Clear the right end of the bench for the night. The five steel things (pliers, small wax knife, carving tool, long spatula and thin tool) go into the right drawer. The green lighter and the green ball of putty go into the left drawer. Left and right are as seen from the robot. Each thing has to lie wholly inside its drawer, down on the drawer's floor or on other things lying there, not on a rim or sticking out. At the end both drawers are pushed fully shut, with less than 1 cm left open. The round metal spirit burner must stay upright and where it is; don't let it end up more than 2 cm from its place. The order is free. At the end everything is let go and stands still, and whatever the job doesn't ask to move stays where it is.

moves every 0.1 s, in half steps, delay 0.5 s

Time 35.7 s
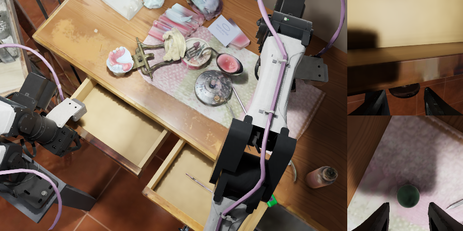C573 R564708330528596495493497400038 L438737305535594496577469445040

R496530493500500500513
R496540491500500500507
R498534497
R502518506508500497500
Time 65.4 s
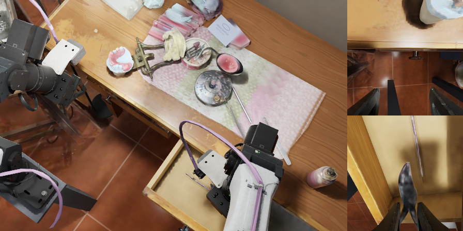C573 R528720267494599488572513569016 L444711332537590522581480444051

R488538515508486502490 L502498503
R490532514508488502490
R492526513507488503490
R488526508505488504490
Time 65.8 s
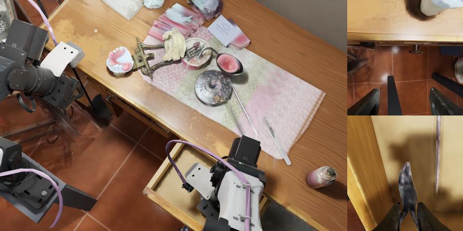C573 R524730264494599487566513574016 L443710331536591520580481444051

R487524502502490503490
R486520500502490503490
R487520502502490503490
R487520502501490504490
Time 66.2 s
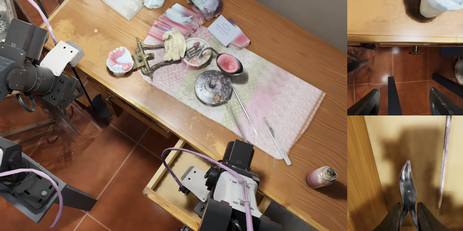C573 R524736265495599490563511577016 L443710331536591520580481444051

R487518502501490504490
R487512502501492504490
R488506500501492504490
R488504500501492504490
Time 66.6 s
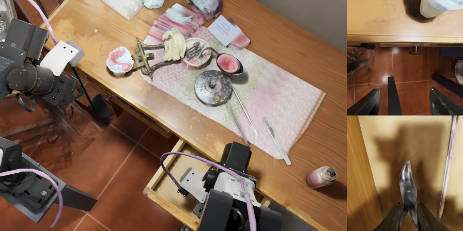C573 R523739264496599490562510578016 L443710331536591521580481444051

R487502499499494506490
R486502497499494506490
R488502496499494506490
R488502496499494506490
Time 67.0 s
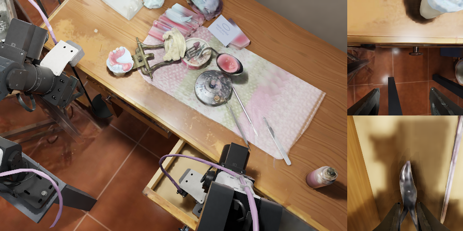C573 R523741265496599491561510579015 L443710332536591521580481444051

R492502495
R493502497
hold
hold
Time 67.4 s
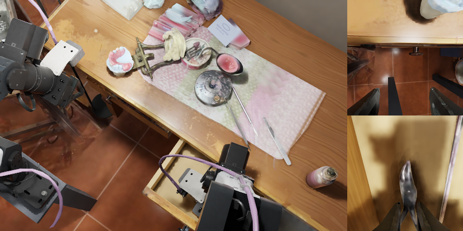C573 R522742265495599491559510580015 L443710332536591521580481444051

hold
hold
hold
R502500499499500498514
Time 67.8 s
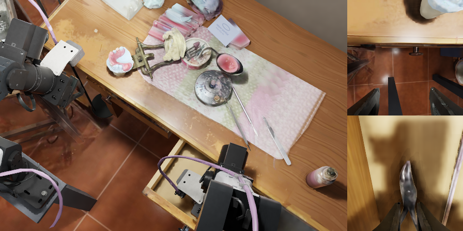C573 R521742265494599490558512581015 L443710332536591521580481444051

R502500499499500498514
R502500499499502498512
hold
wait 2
R508468505499504498500
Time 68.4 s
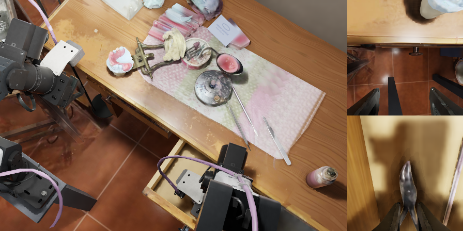C573 R521742265493599490558512581027 L443710332536591521580481444051

R514436510501508497500
R523396521503514498500
R531370532507518496500
R541370533504522495500
R544378526499526498500
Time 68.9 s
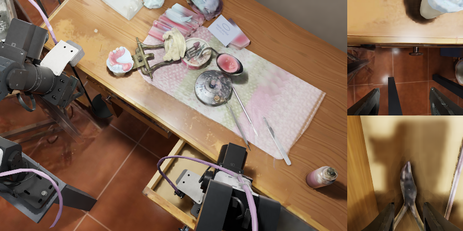C573 R521742264493599489557513581028 L443710332536591521580481444051

R549404523494526499500
R554422527494526499500
R557444532496526498500
R561462539496526498500
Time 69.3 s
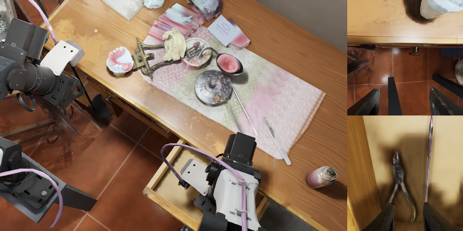C573 R525725271495600496562506578028 L443710332536591521580481444051

R567474544498526497500
R571478550501524494500
R574480555503524493500
R575480556503524493500
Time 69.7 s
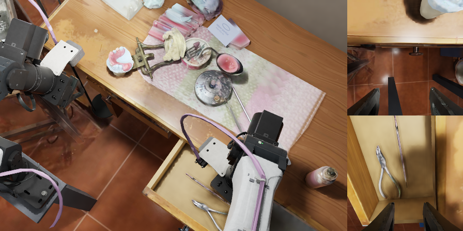C573 R533712278495600497571506570028 L443710332536591521580481444051

R576480558503526493500
R578480557503526493500
R577486555503528493500
R575490553502528492500
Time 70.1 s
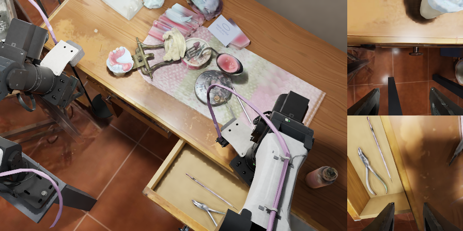C573 R543709286495600496579506561028 L443710332536591521580481444051

R557516537502526492500
R539534520501522494500
R525544510501518494500
R524532508503514493500
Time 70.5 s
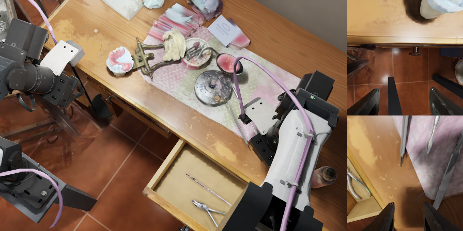C573 R554708296497600498585503552028 L443710332536591521580481444051

R522530507503510493500
R522526507506508494500
R522528507506506494500
R519528507504504495500
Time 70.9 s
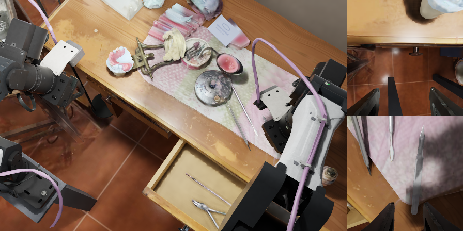C573 R559712300498600497590503544028 L443710332536591521580481444051

R520526506504504495500
R520522506504504495500
R519522504504504495500
R519522504503504493500
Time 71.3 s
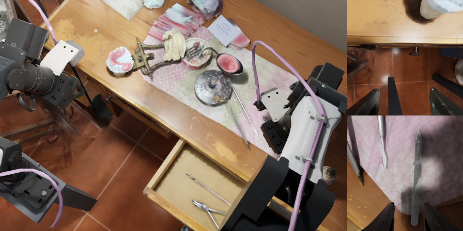C573 R560716300498600497591503542028 L443710332536591521580481444051

R519516504503504493500
R518512505504504495500
R518506505504504495500
R518504505504504495500
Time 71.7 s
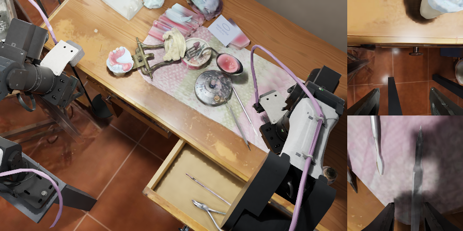C573 R560719301498600498591503542028 L443710332536591521580481444051

R517504503504504495500
R517504503502504496500
R516504502502504496500
R513504501
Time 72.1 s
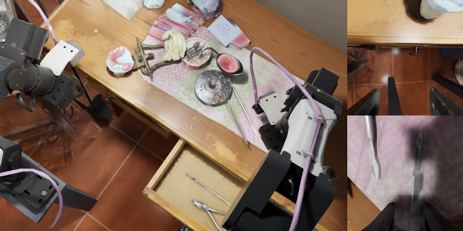C573 R560721301498600498591503542028 L443710332536591521580481444051

R510504501
R504504499
R502504499
R499504498
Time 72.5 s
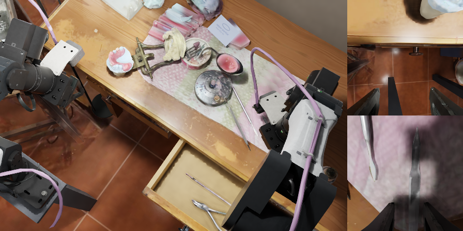C573 R561721301499600499591501541028 L443710332536591521580481444051

R498504497
R498504497
R498504497
R498502497
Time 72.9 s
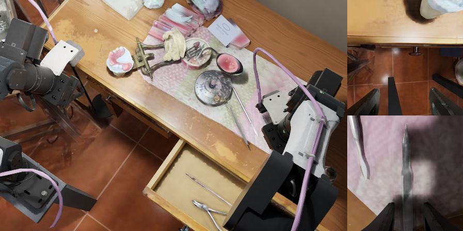C573 R562721301500600500592500540028 L443710332536591521580481444051

R498504497
R499504498
hold
R499502498498500501473
R499502498498500501473
R495500496498500501489
R493498497499500503492
R493498497499500503492
R493498497499500503492
R493470497498492501492
